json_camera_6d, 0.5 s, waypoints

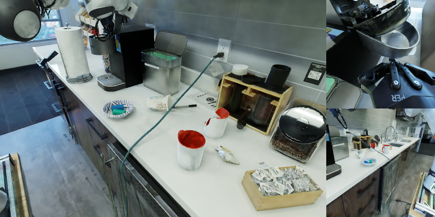R -219 -528 1035, -9 -20 98, -20 -96 -21, 0. Camera 512, 1 -84 -54
{"arm": {"position": [-0.219, -0.528, 1.035], "rotation": [-0.975, 0.218, -0.044, -0.204, -0.956, -0.212], "gripper": 0.000}}

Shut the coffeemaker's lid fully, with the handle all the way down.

{"arm": {"position": [-0.301, -0.511, 0.982], "rotation": [-0.937, 0.350, 0.022, -0.350, -0.933, -0.083], "gripper": 0.000}}
